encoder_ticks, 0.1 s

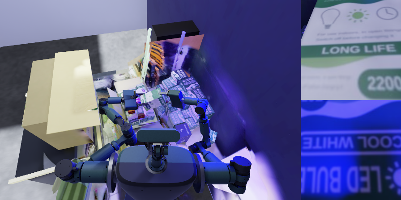R joints 151 -106 74 94 40 -85 -115, 500 -64 433, 38 84 -39, -10 -38 -92, 86. L joints -9 140 -18 92 20 -114 -66, 493 62 419, 19 -96 -19, -97 -21 9, 80. Camera -125 41 1369, 54 -2 -84, 1 -100 2
3770,841,2887,3114,2504,1085,745,86,1948,3645,1838,3090,2280,753,1292,80

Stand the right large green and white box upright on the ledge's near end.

3772,840,2883,3108,2502,1086,744,86,1950,3644,1837,3086,2281,752,1294,73
